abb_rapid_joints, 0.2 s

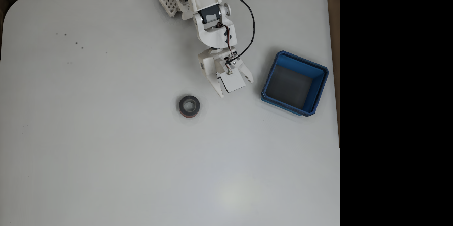R joints -19 -32 63 8 94, 218 81 82, 72 24 -65, 34 -94 3, 55. Camera 385 -35 723, -19 -1 -98, 3 100 -1
MoveAbsJ [-18.8,-31.8,63.3,8.3,94.5], vmax, fine, tool0;
g_MoveTo 55.2;

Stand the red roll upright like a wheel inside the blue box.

MoveAbsJ [-11.2,-32.2,73.3,-5.6,93.2], vmax, fine, tool0;
g_MoveTo 55.3;
